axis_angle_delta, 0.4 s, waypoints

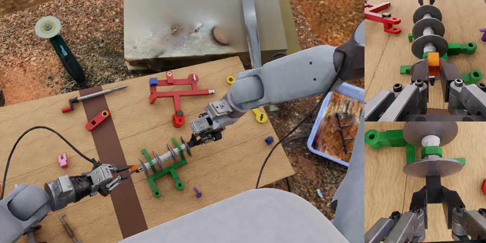R 349 -122 174, -6 52 -85, 99 12 0, 17. L 324 77 228, 9 -86 -50, -100 -8 -4, 13. Camera 101 9 1213, 30 -11 -95, -35 -94 0

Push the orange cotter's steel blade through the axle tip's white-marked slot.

right gripper: 0.0
left position: 0.2 -0.1 -0.6; rotation: -0.19 0.69 0.70 2.9; gripper: 0.0
